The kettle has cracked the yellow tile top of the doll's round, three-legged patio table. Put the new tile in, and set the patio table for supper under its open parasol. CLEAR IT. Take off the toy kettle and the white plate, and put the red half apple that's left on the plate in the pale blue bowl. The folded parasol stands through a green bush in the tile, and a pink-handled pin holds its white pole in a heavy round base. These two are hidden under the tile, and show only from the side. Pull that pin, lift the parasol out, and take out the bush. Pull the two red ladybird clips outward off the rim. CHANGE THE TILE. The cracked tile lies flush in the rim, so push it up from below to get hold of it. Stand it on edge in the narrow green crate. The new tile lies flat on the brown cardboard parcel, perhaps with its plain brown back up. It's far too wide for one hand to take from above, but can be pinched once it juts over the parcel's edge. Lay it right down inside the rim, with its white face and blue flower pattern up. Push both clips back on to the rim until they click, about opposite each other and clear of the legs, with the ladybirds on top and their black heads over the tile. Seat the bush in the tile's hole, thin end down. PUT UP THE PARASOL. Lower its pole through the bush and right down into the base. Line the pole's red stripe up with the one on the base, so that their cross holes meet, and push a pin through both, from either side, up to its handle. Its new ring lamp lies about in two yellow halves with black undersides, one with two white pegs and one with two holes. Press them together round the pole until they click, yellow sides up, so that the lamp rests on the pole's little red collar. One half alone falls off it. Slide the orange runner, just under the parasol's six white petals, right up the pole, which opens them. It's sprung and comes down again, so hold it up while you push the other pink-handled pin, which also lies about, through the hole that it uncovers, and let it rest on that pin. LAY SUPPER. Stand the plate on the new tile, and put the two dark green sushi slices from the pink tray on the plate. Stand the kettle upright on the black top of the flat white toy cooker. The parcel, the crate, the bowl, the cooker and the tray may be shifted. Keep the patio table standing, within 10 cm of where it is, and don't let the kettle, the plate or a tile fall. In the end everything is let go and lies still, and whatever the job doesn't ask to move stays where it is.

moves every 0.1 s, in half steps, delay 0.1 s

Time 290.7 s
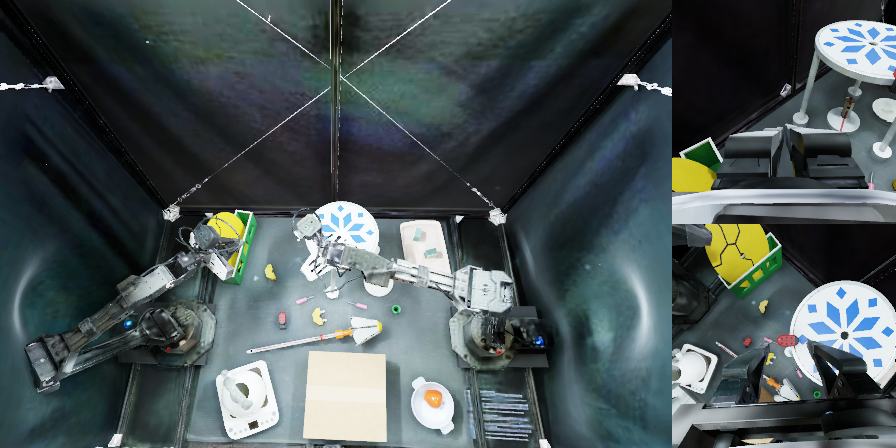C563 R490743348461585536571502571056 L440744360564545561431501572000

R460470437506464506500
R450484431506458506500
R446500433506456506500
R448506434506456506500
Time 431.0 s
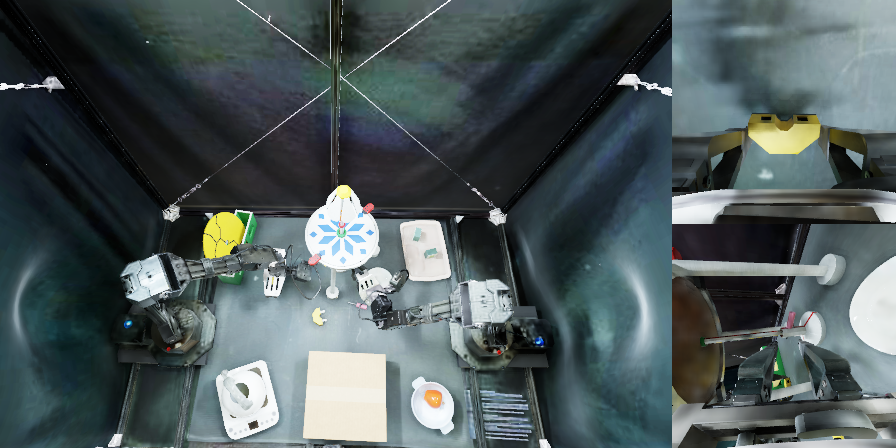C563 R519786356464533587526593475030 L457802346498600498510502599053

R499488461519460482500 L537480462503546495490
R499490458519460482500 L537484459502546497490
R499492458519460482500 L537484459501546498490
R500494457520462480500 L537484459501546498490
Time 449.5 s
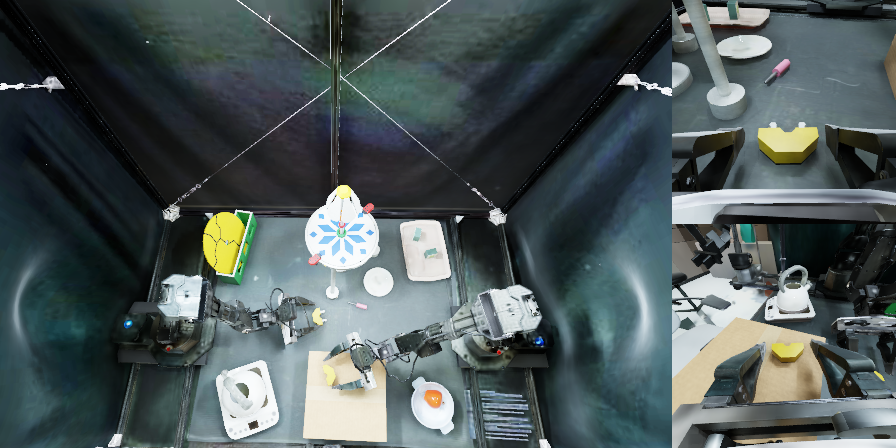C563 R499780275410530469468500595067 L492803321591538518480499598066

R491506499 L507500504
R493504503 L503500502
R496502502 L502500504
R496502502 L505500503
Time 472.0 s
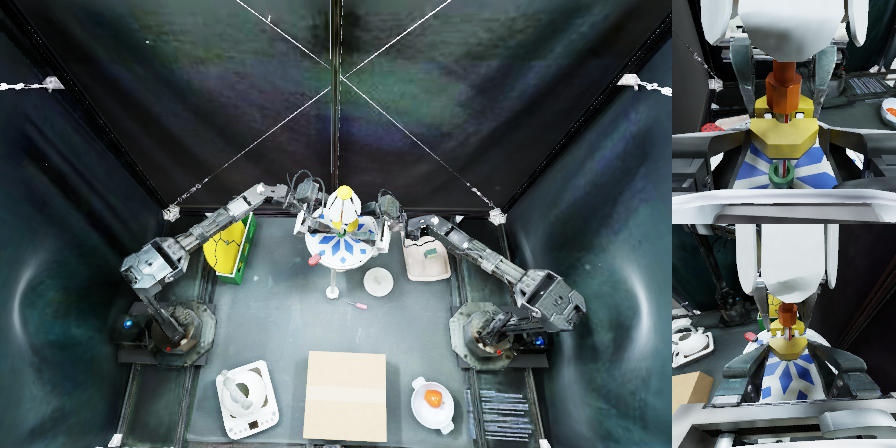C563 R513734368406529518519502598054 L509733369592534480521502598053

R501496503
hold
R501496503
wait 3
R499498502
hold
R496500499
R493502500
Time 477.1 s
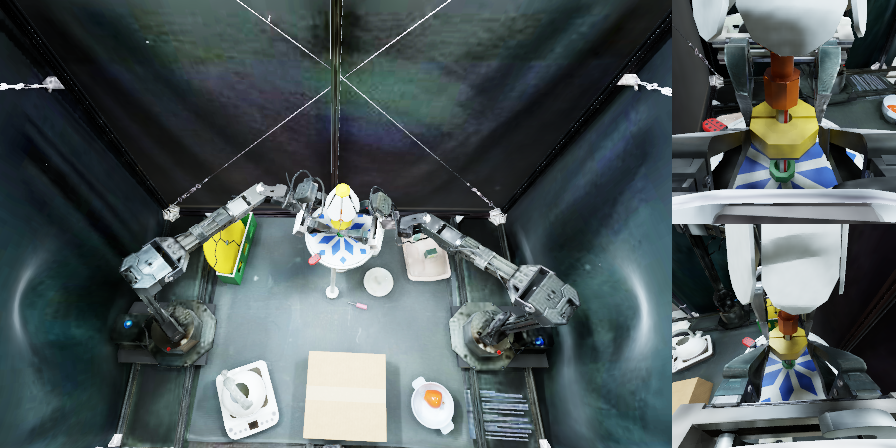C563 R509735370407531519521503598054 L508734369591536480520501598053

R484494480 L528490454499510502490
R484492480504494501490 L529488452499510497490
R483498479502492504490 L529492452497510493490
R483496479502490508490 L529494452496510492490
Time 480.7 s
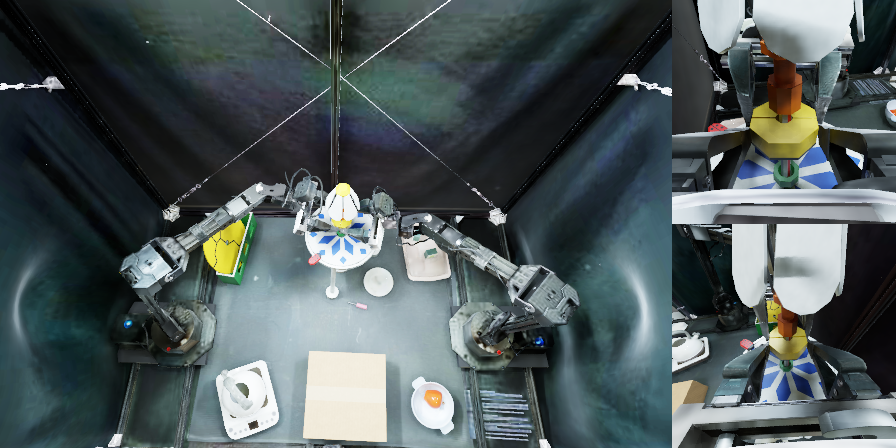C563 R509734371405526519520501598054 L509733370593533482519500598053

R499510494 L499510497
R499510497499500497490 L498510499
R499508497 L497510501
R499508497 L496510502499498502490
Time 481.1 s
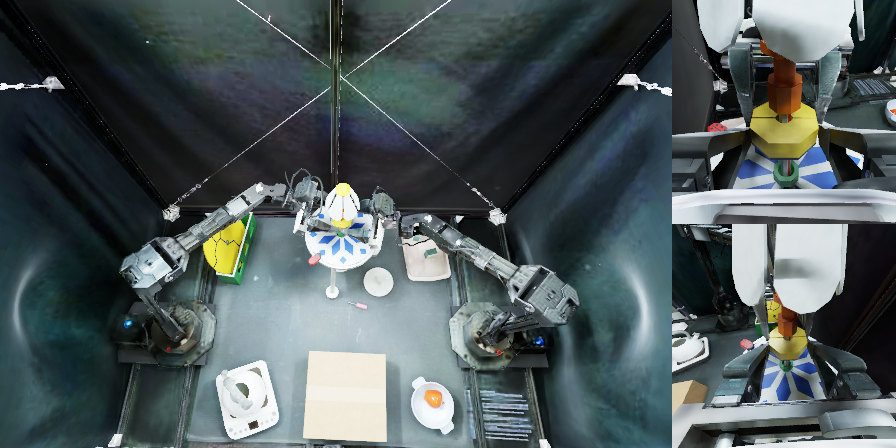C563 R509734371405526519520501598054 L509733370593533482519500598053

R499510497 L496510502
R499508497 L497510501
R499506497 L496508502
R499508497 L497508501
R499506497 L496506502
R499506497 L496508502
R499506497 L496508502
R501506498 L496506502
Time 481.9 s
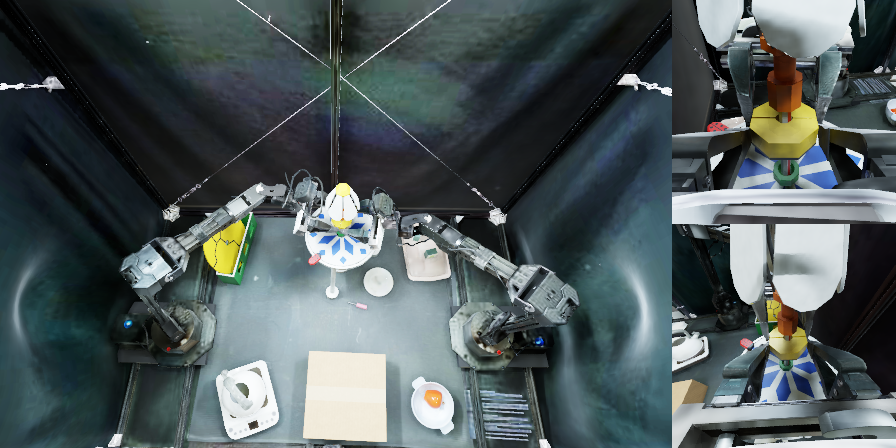C563 R509734371405526519520501598054 L509733370593533482519500598053

R501504496 L497506501
R499504497 L496502502
R499504497 L496504502
R499504497 L496504502
R499504497 L497504501
R501504498 L497502501
R499504497 L497504501
R499504497 L496504502
hold
L497504501
L496502502
hold
L497504501
L496504502
R501500496 L498504503
L496500502
L496500502
hold
L498502503
hold
L496500502
hold
R501498498500500500515 L498498503500498500514
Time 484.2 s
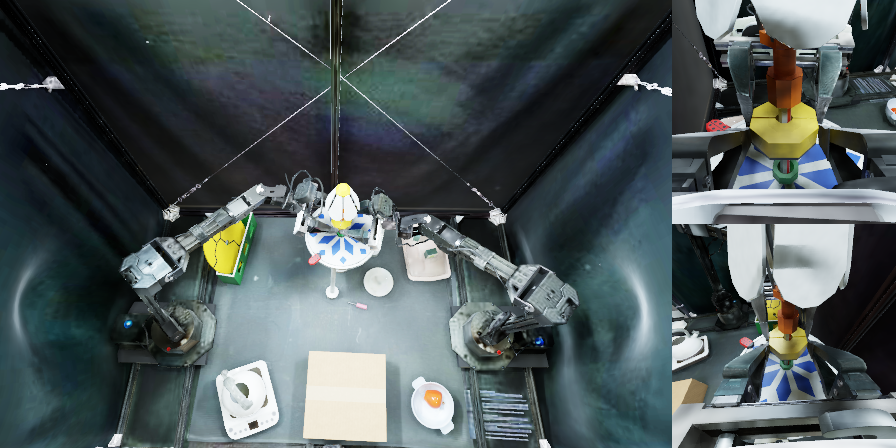C563 R509735370406527519520501598054 L509734370593533482519501598053

R501498498500500500515 L498502503500498500514
R500498500502500501512 L497500505500500500512
L496496502
R500496500 L498496503
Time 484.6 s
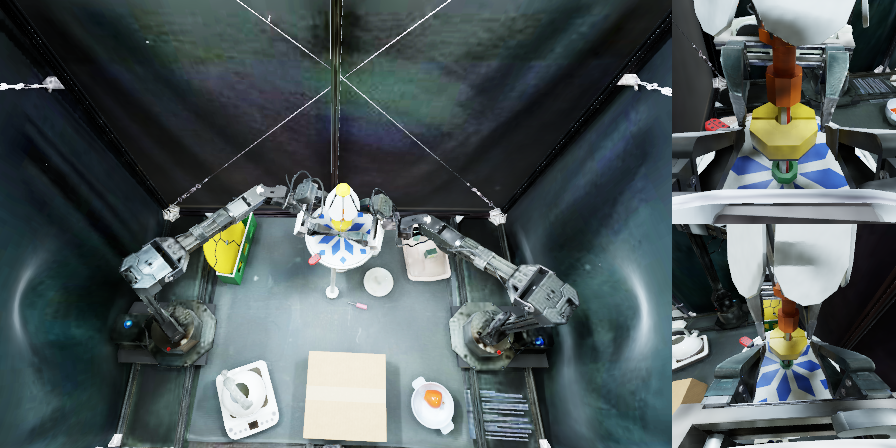C563 R509735370406527519520501598067 L509734370593533482519501598066

L497496505
R502494501 L497494505
R499496502 L497496505
R499496502 L497496505
R500496500 L497496505
R502494501 L496496507
R513492499 L488492504
R522488496 L478486504502498497500
R539492495 L463484509
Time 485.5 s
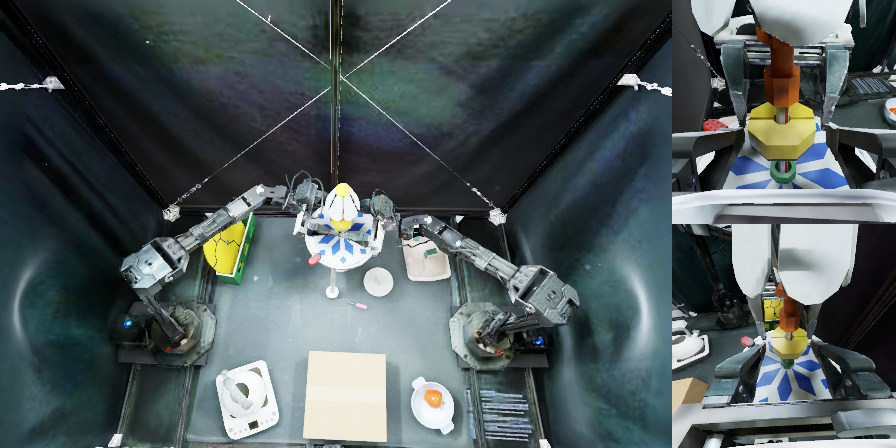C563 R510735369406527518519500598067 L508734369592533481519502598066

R553498497 L452484514
R566506498501504503500 L449486519502500494500
R574512494501506503500 L451488520499500490500
R575522488500508507500 L467488517495502482500
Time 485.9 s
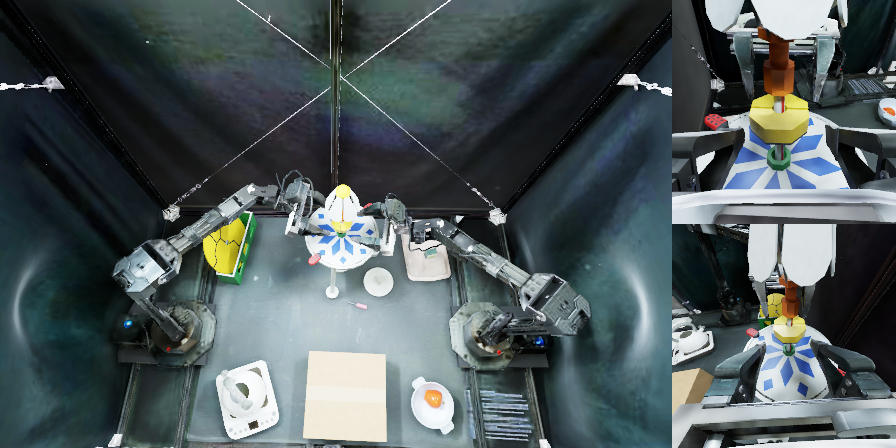C563 R518735366405526518519500598067 L503733369593531480520502598066

R575532485501508510500 L481490514494502477500
R557530487499508509500 L489494512494502479500
R552536484499508509500 L495496511492500476500
R552548479499510509500 L496496514490500472500
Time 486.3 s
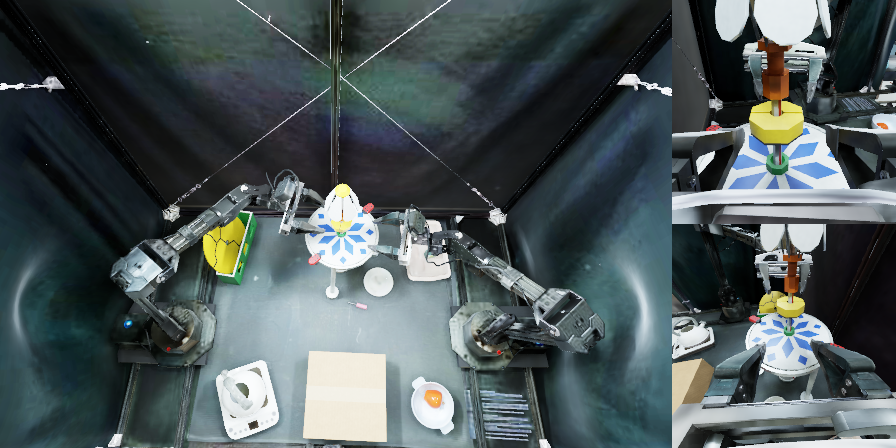C563 R529740362405522522522499598067 L500730370596518477523501597066

R548548482498510511500 L496496514492500473500
R538554479494508508500 L496496514492498473500
R529564474494506508500 L496494509492498473500
R525572469493506507500 L499494509490498472500
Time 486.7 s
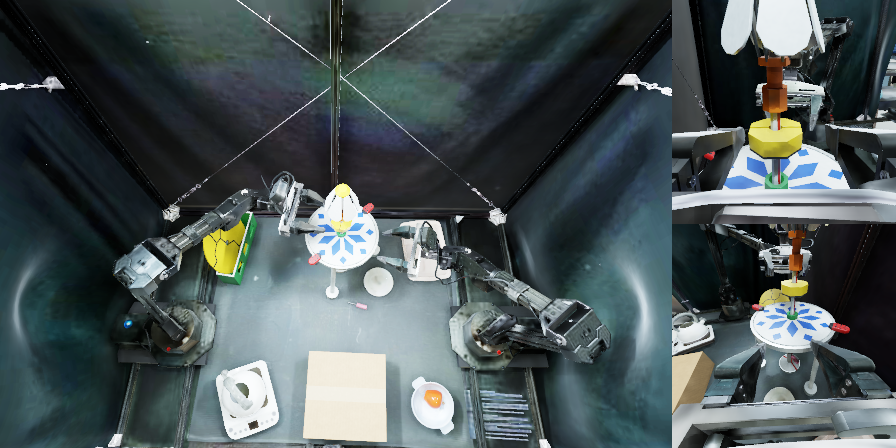C563 R537748357405517525525499597067 L501728369597500476524501597066

R515574467492504504500 L499496509492498473500
R505576460491500503500 L497496508493498474500
R499580458490500501500 L496496507493498474500
R499556473492500502500 L497500505495498482500
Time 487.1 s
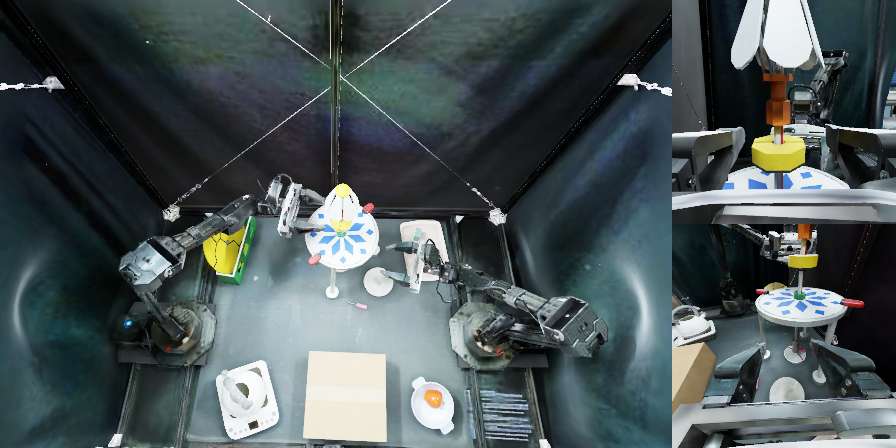C563 R539760350405514526527501596067 L501725370596482478523501597066

R497556472493500500500 L496502507497498486500
R495564468493500496500 L496504507496498488500
R493576457492498494500 L496502507497498486500
R495558468493498496500 L498506506498498492500
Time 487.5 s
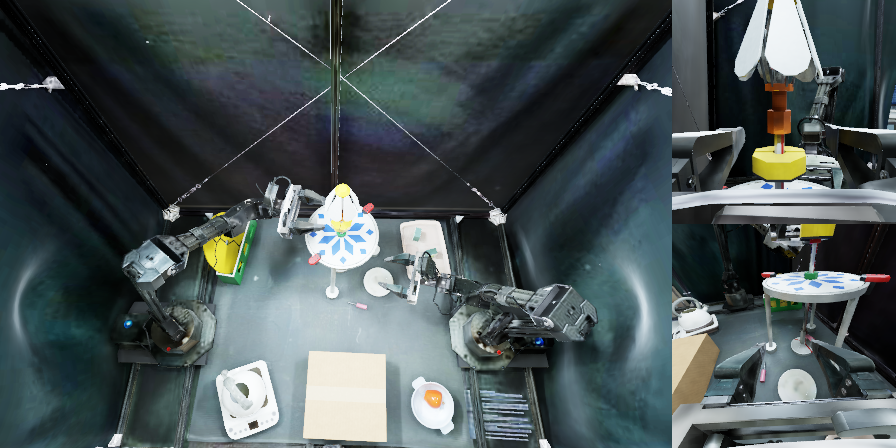C563 R538769344405516525526503597067 L500724370594472480521501598066

R497558469494498494500 L498506506
R498566467496500492500 L497508505
R495576453495498489500 L497510505499500497500
R498556467496500492500 L497508505
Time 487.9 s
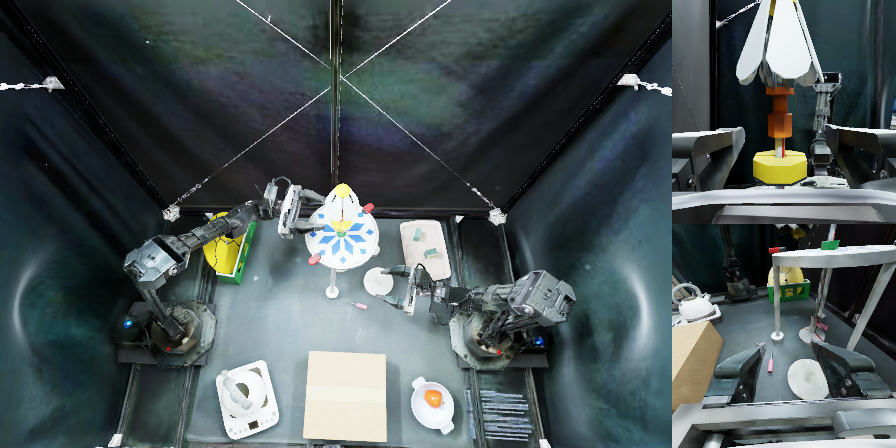C563 R537779338405520523525504597067 L500723370593469481521501598066

R501552469498500492500 L497510505
R505552474499500490500 L497510505
R504552469499498490500 L498510506
R505546474499500490500 L499510504
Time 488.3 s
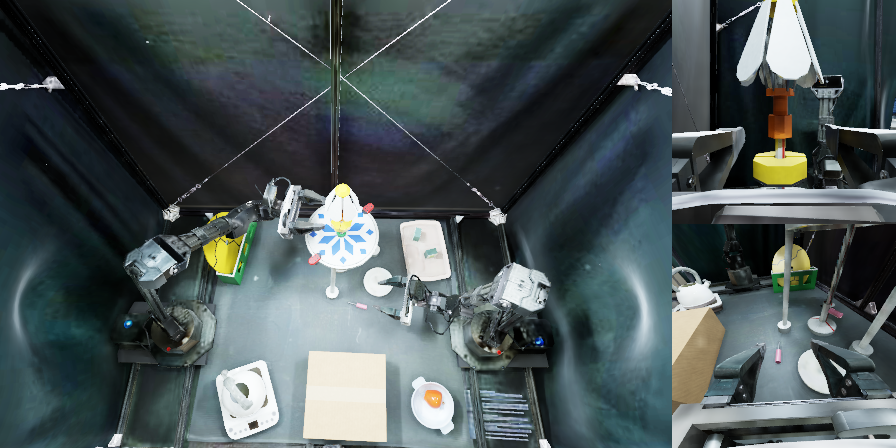C563 R536788332406524522524503597067 L500723371593468481521501598066

R506536480500500493500 L497508505
R508532484500500493500 L497510505
R509528487502500494500 L497508505
R509526487502500494500 L498510506
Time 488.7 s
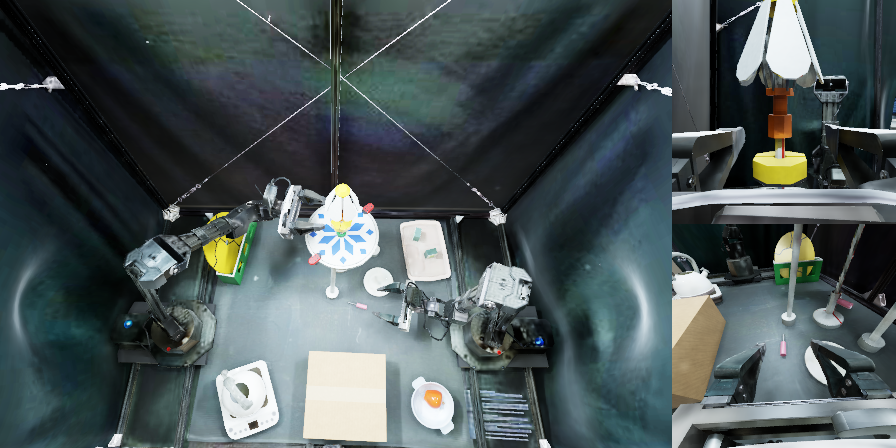C563 R535793329406527522524502597067 L500723370593468481521501598066

R509522487 L497508505
R509522489501500496500 L497510505
R509522489502500494500 L498510503
R508520491 L498508503
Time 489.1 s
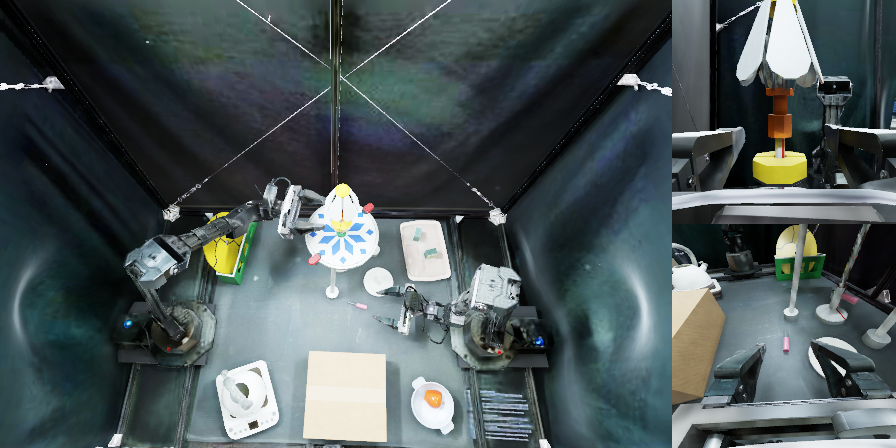C563 R535795327407528523524501597067 L500723370593468481521501598066

R507516493 L497508505
R508510498 L497508505
R508508498 L497508505
R508508498 L497510508
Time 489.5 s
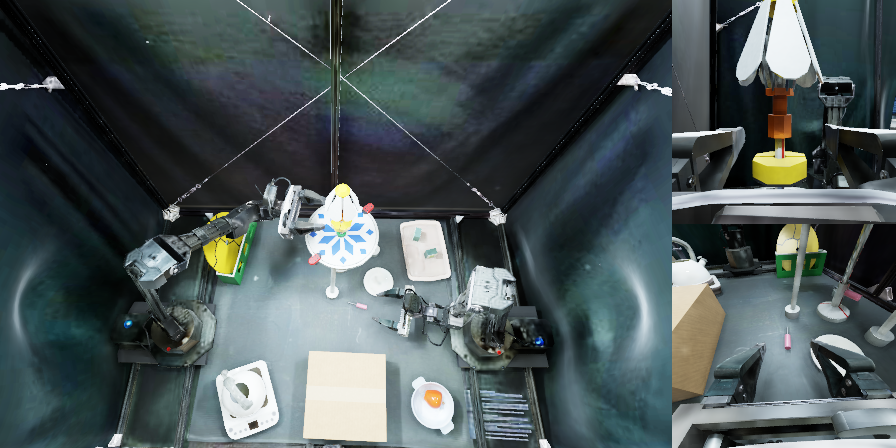C563 R535797326407529523524500597067 L500723370593468481521501598066

R507508500 L497508505
R508508498 L497508505
R507506497 L497508505
R507506497 L497508505
R507506497 L497508505
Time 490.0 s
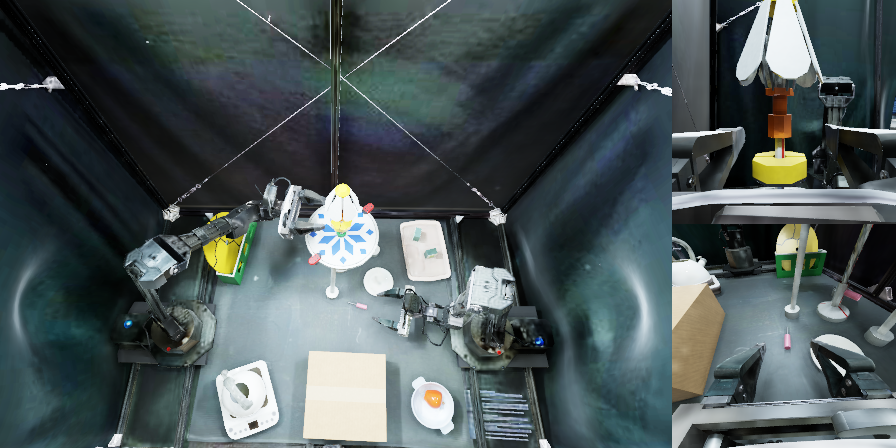C563 R536797326407529523524500597067 L500723370593468481521501598066

R507506500 L497510508
R507506497 L497508505
R508506498 L498508506
R507506500 L497506505
R508508498 L496506507
R507506497 L498508506
R507506500 L497506505
R507506500 L497506505
R508506498 L497506505
R508506498 L497508508
R507506500 L496506507
R507506500 L497506505
R507506500 L497508505
R507506500 L497506505
R507506500 L497506505
R507506500 L497506505
R507506500 L499506504
R507506500 L499506504
R507506500 L498502503
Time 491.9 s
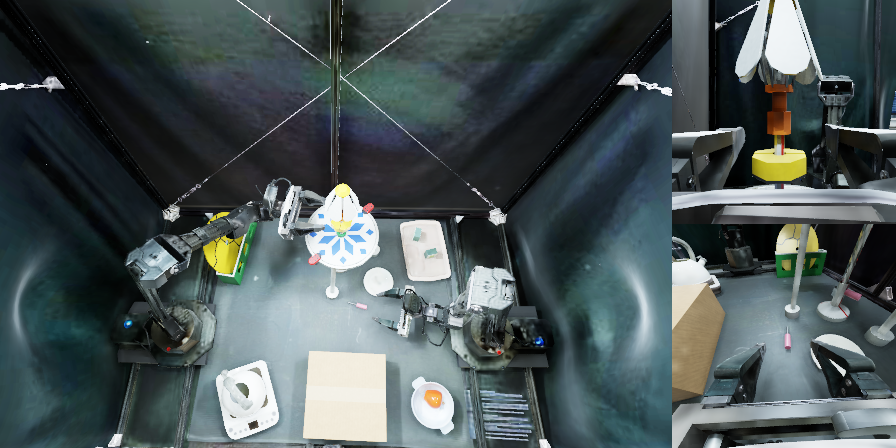C563 R535797326407529523524500597067 L500724370593468480521501598066

R507506500 L497498505
R507506500 L498504503
R507506500499498497460
R506506499499498497460 L497498505
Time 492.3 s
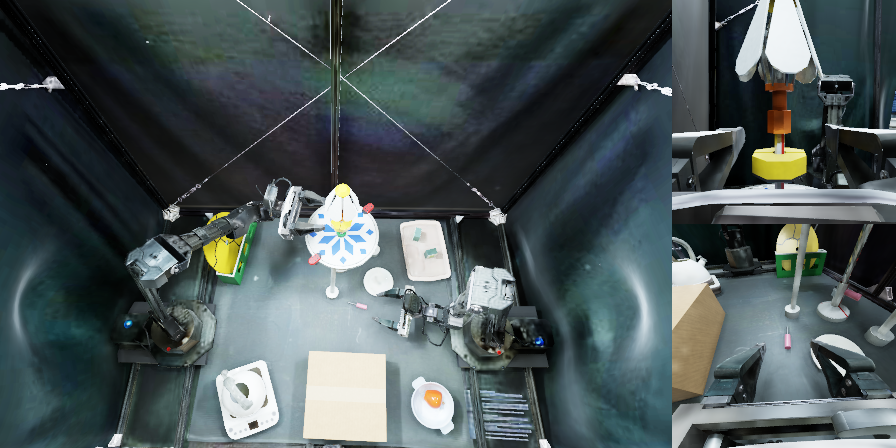C563 R535797326407529522524500597060 L500725370593469480521501598066

R509506501499500497472 L498502503
R508504506501502498491 L497500505
R507502504 L497502505
R508504503 L497500505
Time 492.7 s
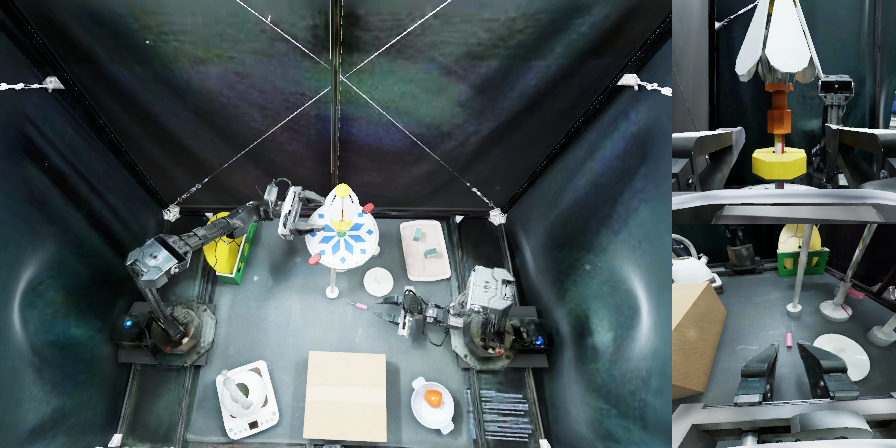C563 R535797326407530521523500597026 L500725370593469480521501598066

R508504503
R508504503
R507506504 L497500505
R504506505 L497500505
R499512509498502499500
R491516511 L499500504
R484522513500504500500
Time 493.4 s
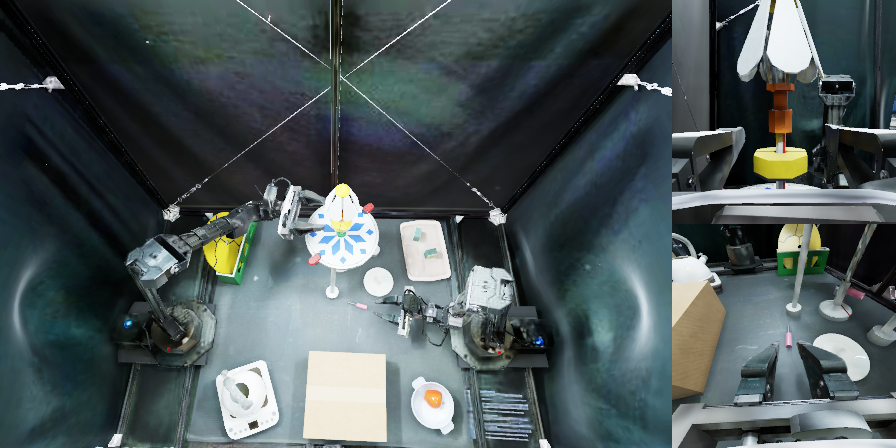C563 R535798326407530522523500597026 L500725371593469480521501598066

R479522513499506502500
R484518509
R486516503
R488514504
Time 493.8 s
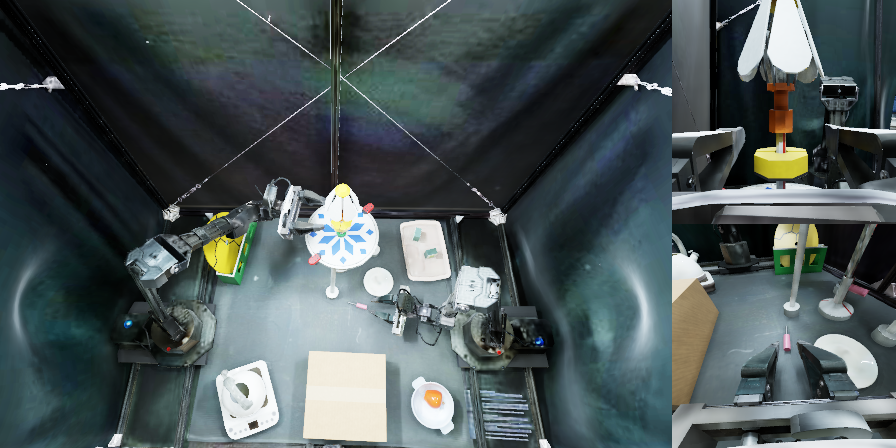C563 R532801328408530524525500597026 L500725371593469480521501598066

R488514504500502500500
R491514503
R489514502500502500500
R489514502
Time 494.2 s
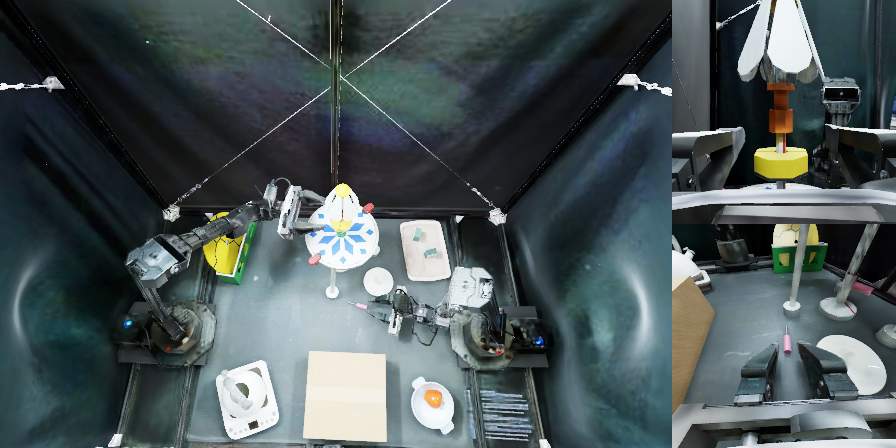C563 R530803328408530525526500597026 L500725371593469480521501598066

R492510502
R496506502
R497506501
R499504502
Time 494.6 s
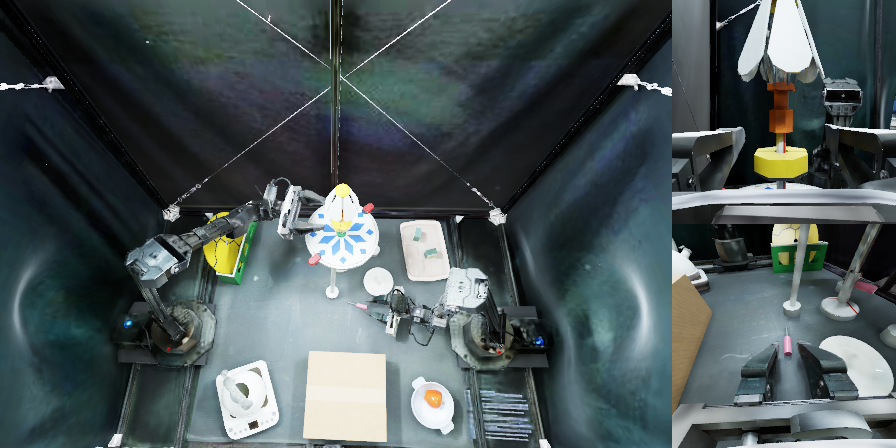C563 R528804329408530525526500596026 L500725371593469480521501598066

hold
hold
R503504499
R502504501
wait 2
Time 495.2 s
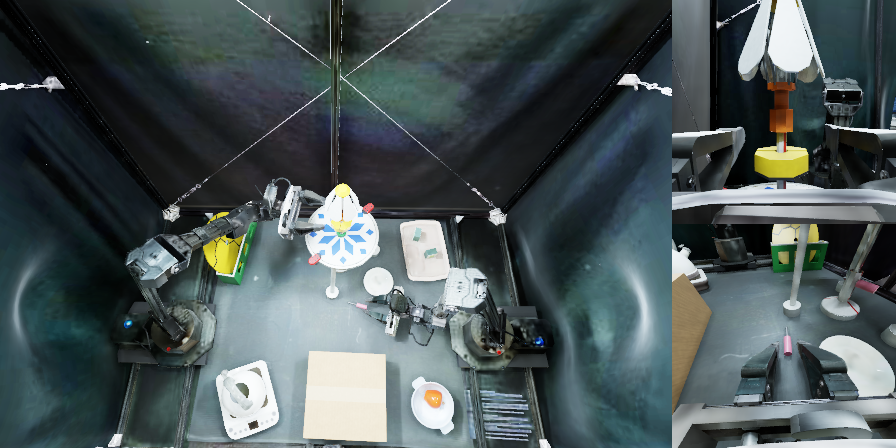C563 R528804329408530525526500596026 L500725371593469481521501598066

hold
hold
hold
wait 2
R501502503
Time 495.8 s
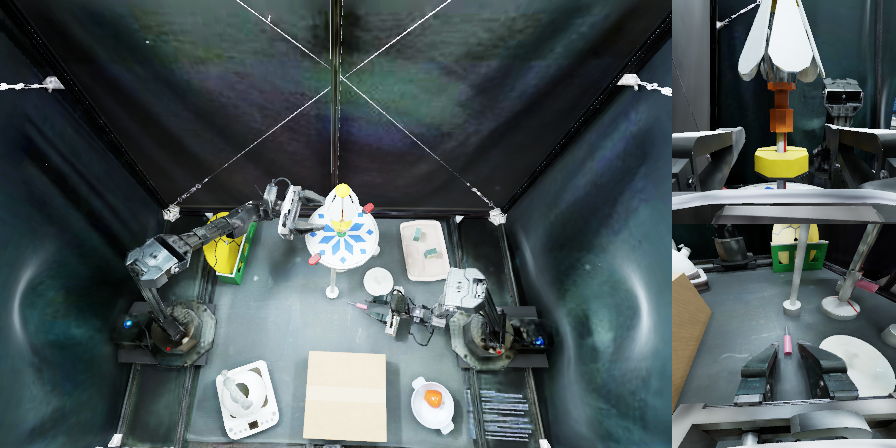C563 R528805329408530525526500596026 L500725371593469481521501598066

hold
R496504502
R494508501
R493510503
R494512501
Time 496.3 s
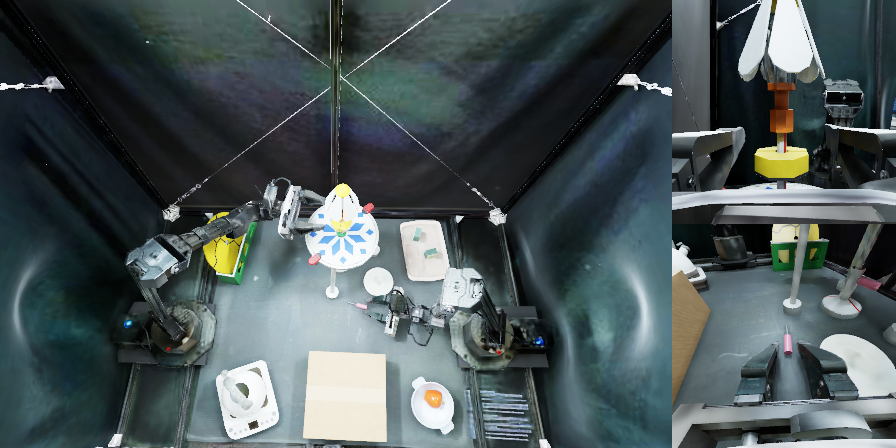C563 R528806329408530525526500596026 L500725371593469481521501598066

R496512499
R497512501
R497512501
R497512501
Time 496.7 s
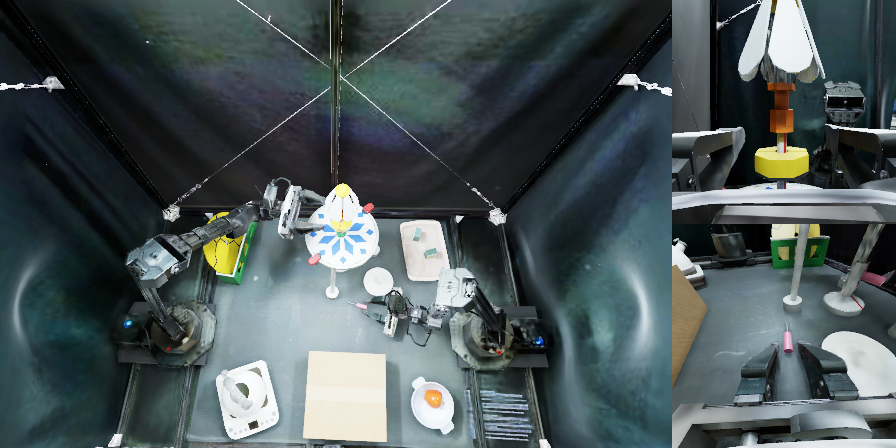C563 R527808329408530525526500596026 L500725371593469481521501598066

R499510502
R500500500
R500500500500500500500
R502500501
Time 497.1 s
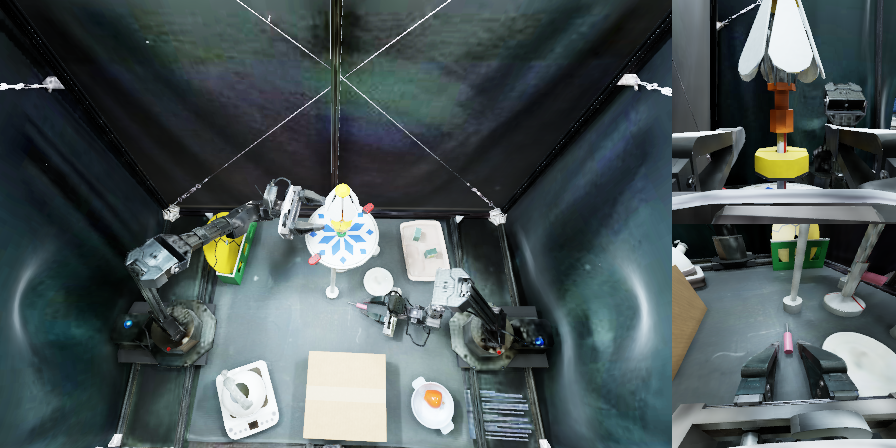C563 R527808329408529525526500596026 L500725371593469481521501598066

hold
hold
hold
R502502501500500500475 L498500499500500500485
R502500501500500500475 L499498502500498500485
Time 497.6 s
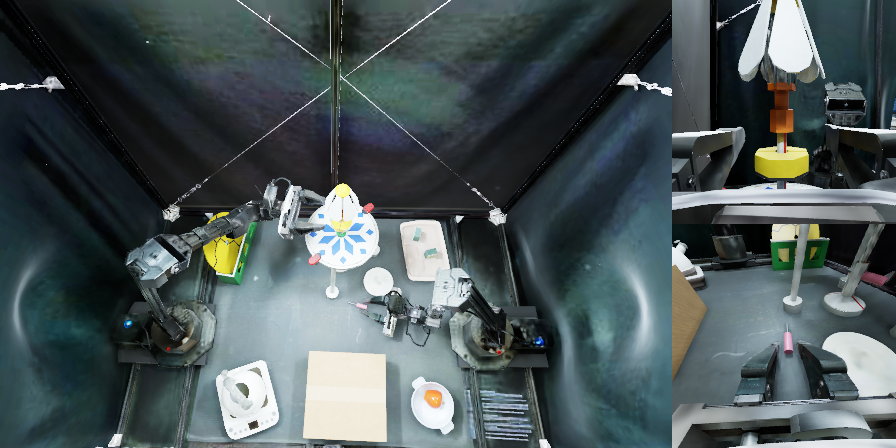C563 R527808329408529525526500596019 L500725371593469481521501598063

R503502499500500500489 L500500500500500500492
R502500501500500500489
R502502501501500498489
hold
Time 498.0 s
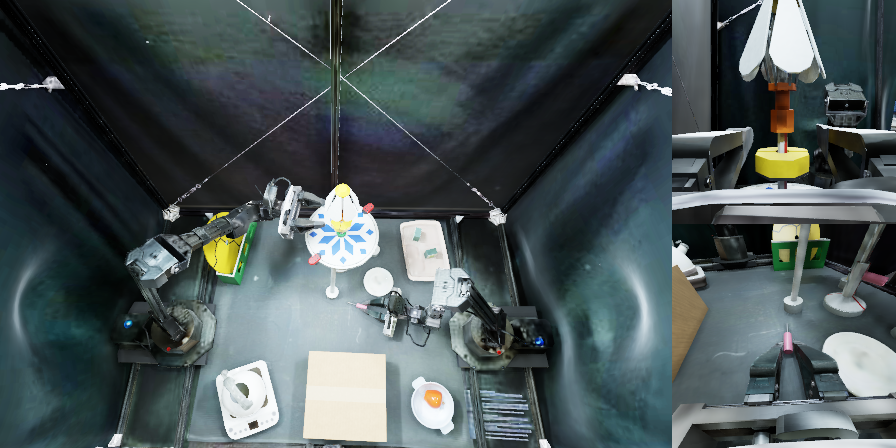C563 R527808329407528525526500597012 L500725371593469481521501598052

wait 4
R503496499
R503494499
R503482502498502499490
R507470504
R501444506498498506490
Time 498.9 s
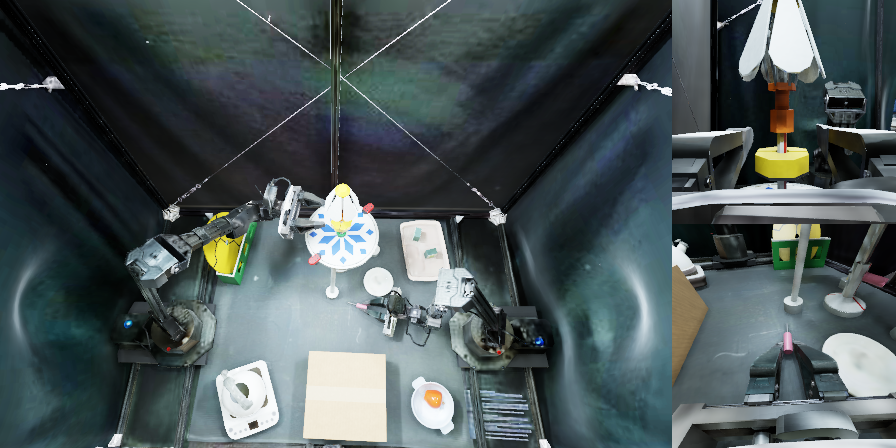C563 R527807329408530525526500597012 L500725371593469481521501598052

R497428505495494511490
R496418507493490517490
R494414506496486521490
R495424504497484519490
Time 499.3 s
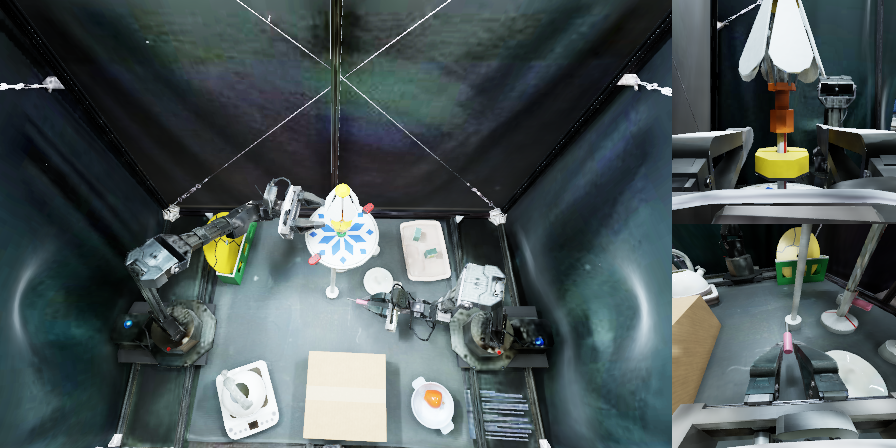C563 R526795330405524520522504598012 L500725371593469481521501598052

R495424504497484519490
R494418506498482521490
R494414506499480523490
R492432509501486520490
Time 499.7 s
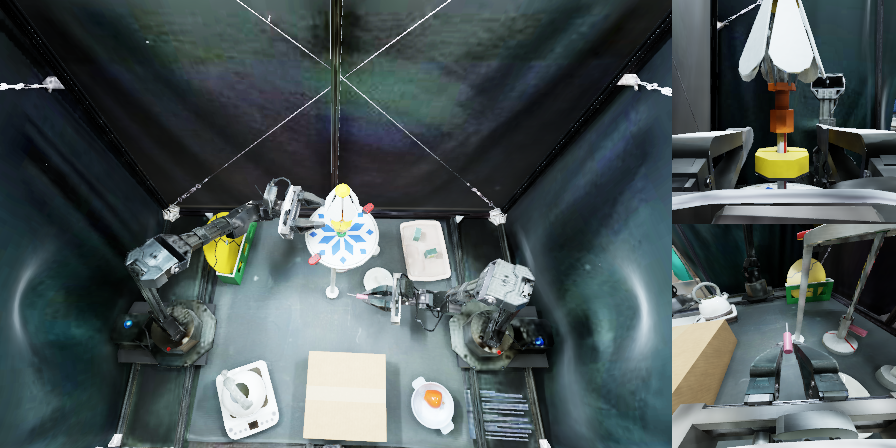C563 R525782330401513510511508599012 L500725371593469481521501598052

R493432510502484518490
R495420511502482518490
R498408518503482521490
R497432515503486514490
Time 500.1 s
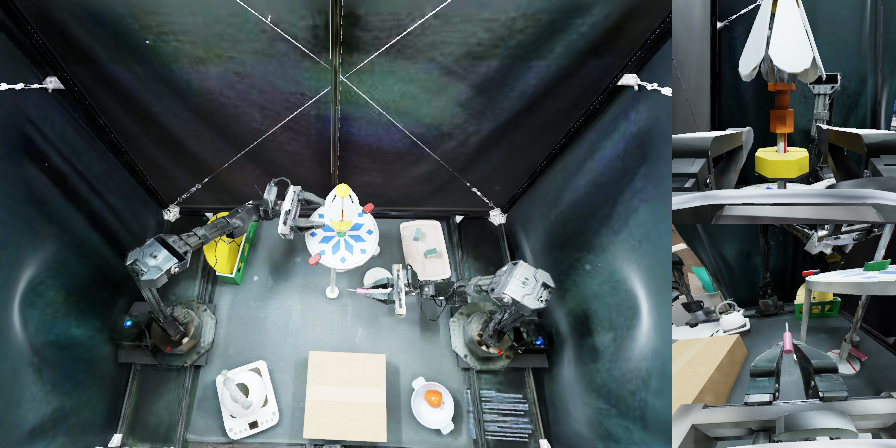C563 R525770332400503500500509600012 L500725371593469481521501598052

R498432518504486512490
R500424522504482512490
R502414530504482512490
R501434524505486511490
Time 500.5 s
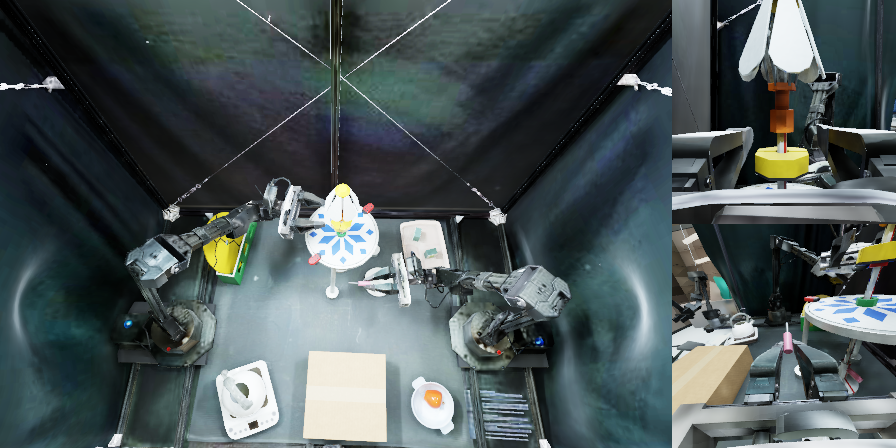C563 R525758334401496490490508599012 L500725371593469481521501598052

R501436527507486504490
R501430534506486502490
R505420547508486503490
R505444537507490504490
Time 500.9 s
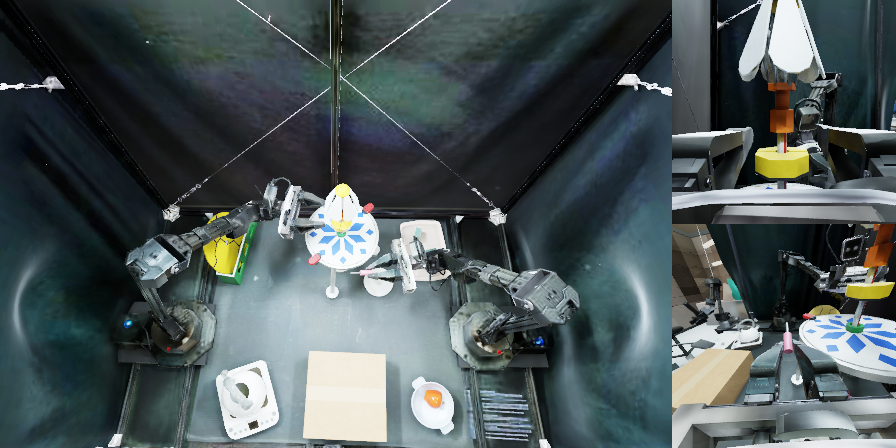C563 R526748339402495481481506598012 L500725371593469481521501598052

R504450541506490499490 L502498501
R503444550505488496490 L506496499
R503444557504490493490 L506496499
R505444565506492492490 L513492499
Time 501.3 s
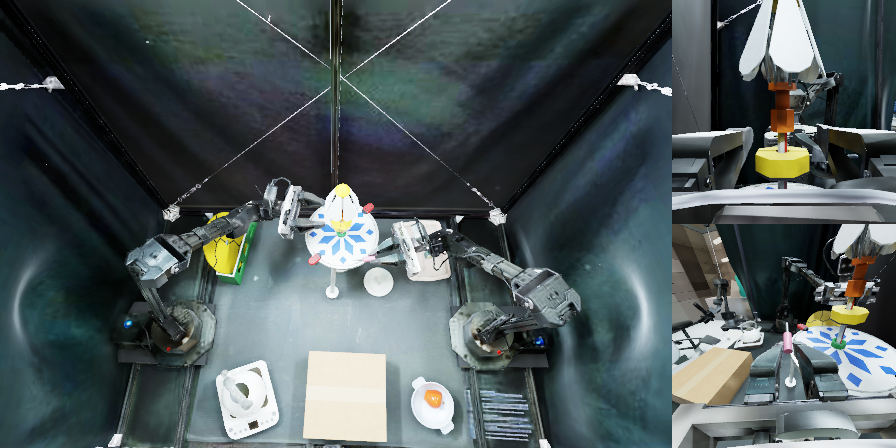C563 R527739346403498474474503597012 L500725371593469481521501598052

R505446565507492490490 L520486499
R506450559507494490490 L521486497
R507450562507494490490 L527486496
R507446565508494488490 L531486497500502500500
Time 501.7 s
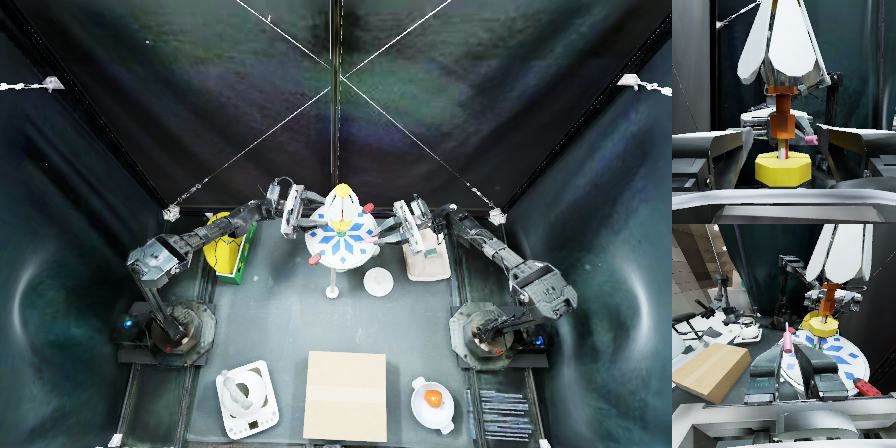C563 R529731356405506470470502595012 L503723371593469481520501598052

R508454556507496490490 L528486494
R510454554507498490490 L528488494
R510452554505498489490 L527488496
R511454553507498490490 L525486495
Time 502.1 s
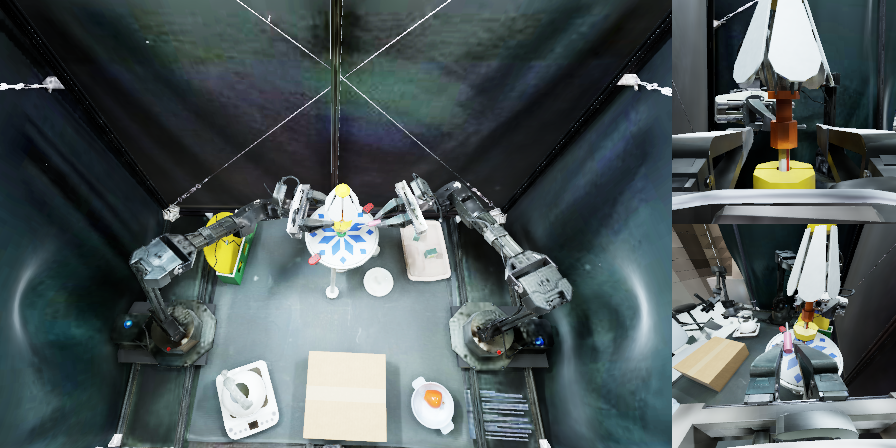C563 R530725366406515468468502595012 L507722370593470480521501598052

R508460546506500492490 L519488496499502497500
R506466538506500492490 L516488498
R505468532504500493490 L513492499
R503472528 L511490498
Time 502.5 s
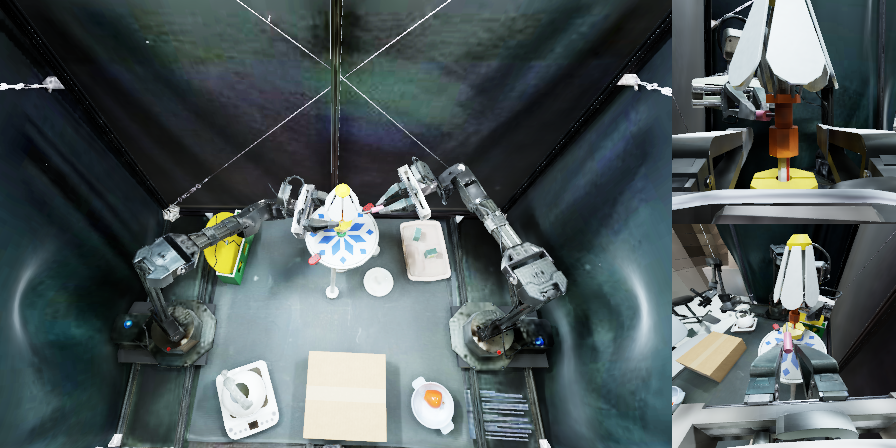C563 R532720373408523468468501595012 L510721370593469479522500598052

R501478520503500499490 L510492499
R496480514503500499490 L507490500
R491480513502500497490 L506492499
R491480511 L507494497
